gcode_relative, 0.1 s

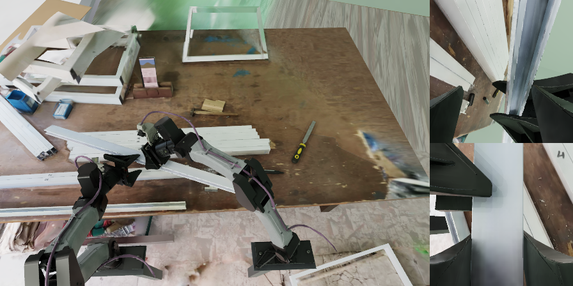R 318 186 148, 7 82 -57, 88 -32 -36, 43. L 315 237 146, 85 -36 -38, 38 -9 92, 75. Camera -120 -45 978, 53 -2 -85, -3 -100 1

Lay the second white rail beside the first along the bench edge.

T1 G91 G1 X0.0 Y0.0 Z0.0 A0.0 B0.0 C0.0 S0.0
T2 G91 G1 X0.2 Y-0.1 Z0.3 A0.1 B-0.2 C0.0 S74.1
